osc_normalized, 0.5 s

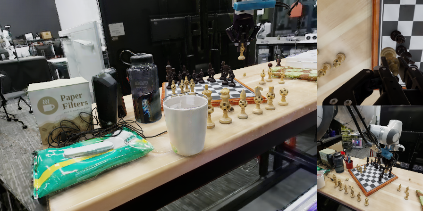R 524 -173 175, 0 2 -100, 54 84 1, 21. Camera -72 584 266, 83 -46 -33, -51 -85 -9

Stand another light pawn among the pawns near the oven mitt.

[-0.174, -0.333, -0.079, -0.006, -0.003, -0.031, 1.00]
